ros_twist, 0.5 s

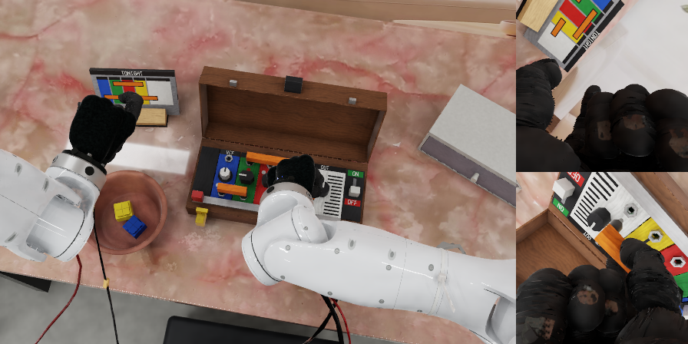R 403 -44 108, 2 1 -100, -100 1 -2, 9, tips 19 -134 193, 12 -158 192, 8 -122 129, 21 -120 123, 31 -118 111. L 469 280 186, 55 -3 -84, 84 -5 55, 39, tips -13 117 191, -13 172 194, -1 122 126, 9 123 120, 18 125 101. Camera 85 -24 957, 38 6 -93, 15 -99 0

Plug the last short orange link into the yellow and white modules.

right_twist: {linear: {x: 0.000, y: -0.001, z: 0.001}, angular: {x: 0.00, y: 0.00, z: 0.00}}
right_gripper: {position: 0.000}
right_thumb: {thumb_x: 0.000, thumb_y: 0.000, thumb_z: 0.000}
right_index: {index_x: 0.000, index_y: 0.000, index_z: 0.000}
right_middle: {middle_x: 0.000, middle_y: 0.000, middle_z: 0.000}
right_ring: {ring_x: 0.000, ring_y: 0.000, ring_z: 0.000}
right_little: {little_x: 0.000, little_y: 0.000, little_z: 0.000}
left_twist: {linear: {x: 0.000, y: 0.000, z: 0.000}, angular: {x: 0.00, y: 0.00, z: 0.00}}
left_gripper: {position: 0.038}
left_thumb: {thumb_x: 0.000, thumb_y: 0.000, thumb_z: 0.000}
left_index: {index_x: 0.000, index_y: 0.000, index_z: 0.000}
left_middle: {middle_x: 0.000, middle_y: 0.000, middle_z: 0.000}
left_ring: {ring_x: 0.000, ring_y: 0.000, ring_z: 0.000}
left_little: {little_x: 0.000, little_y: 0.000, little_z: 0.000}
